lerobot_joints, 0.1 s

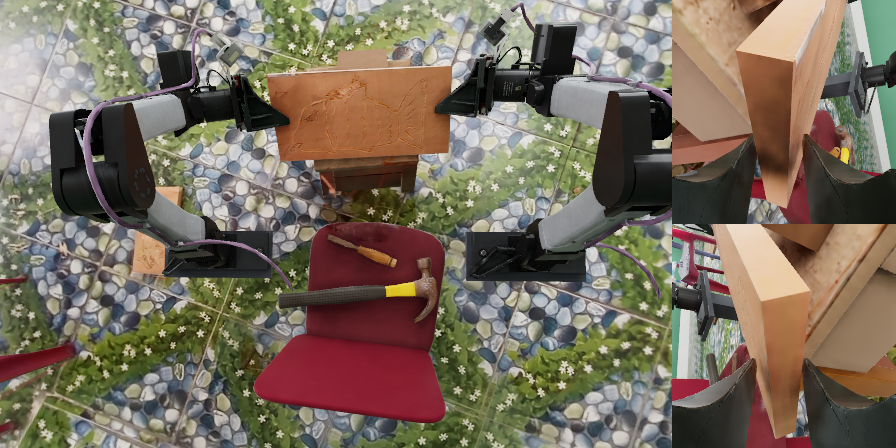R joints 2 104 42 4 -70 2, 284 -141 415, 15 94 -29, 47 -33 -82, 34. L joints 6 102 38 -5 74 7, 266 174 411, 20 -94 -26, -43 -33 84, 33. Camera 0 5 1219, 7 7 -100, 1 -100 -7
{"right_j1.pos": 1.6, "right_j2.pos": 104.3, "right_j3.pos": 41.7, "right_j4.pos": 4.0, "right_j5.pos": -70.0, "right_j6.pos": 2.2, "right_grip.pos": 39, "left_j1.pos": 5.7, "left_j2.pos": 102.5, "left_j3.pos": 38.2, "left_j4.pos": -4.5, "left_j5.pos": 73.6, "left_j6.pos": 7.5, "left_grip.pos": 38}

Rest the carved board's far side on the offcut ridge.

{"right_j1.pos": 2.3, "right_j2.pos": 104.8, "right_j3.pos": 41.4, "right_j4.pos": 5.4, "right_j5.pos": -69.3, "right_j6.pos": 2.8, "right_grip.pos": 75, "left_j1.pos": 4.7, "left_j2.pos": 103.1, "left_j3.pos": 39.3, "left_j4.pos": -3.6, "left_j5.pos": 71.2, "left_j6.pos": 7.2, "left_grip.pos": 75}
